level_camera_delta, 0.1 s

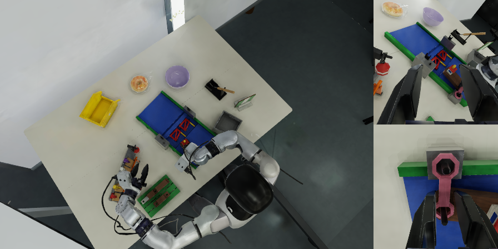R 19 1167 198, -2 100 -1, -74 0 68, 21. L -182 989 132, 28 29 92, 90 -41 -14, 40. Camera 1215, 0 95 30, 100 0 0

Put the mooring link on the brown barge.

R500478500500500500501 L500500500500500500499
